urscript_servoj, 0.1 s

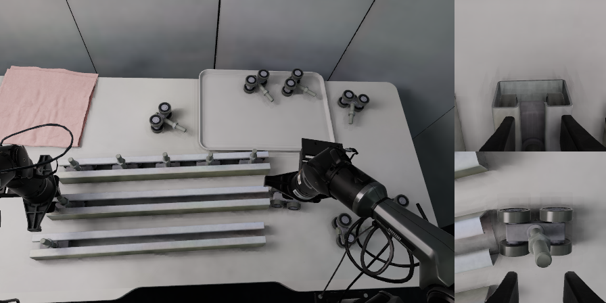R joints 27 89 -51 -9 52 41, 262 -205 118, 14 -5 -99, -16 -99 2, 29. L joints 9 99 -46 -1 43 -83, 263 347 54, -1 0 -100, 100 3 -1, 30. Camera 28 22 843, 42 -9 -90, -3 -100 9
servoj([0.4707, 1.5582, -0.8951, -0.1566, 0.9039, 0.7207]) # right
rq_move(181) # right
servoj([0.1548, 1.7309, -0.8072, -0.0128, 0.7428, -1.4435]) # left
rq_move(179) # left

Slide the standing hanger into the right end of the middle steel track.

servoj([0.4692, 1.5471, -0.8987, -0.1533, 0.9027, 0.7224]) # right
rq_move(178) # right
servoj([0.1535, 1.7651, -0.7966, -0.0143, 0.7188, -1.4414]) # left
rq_move(178) # left
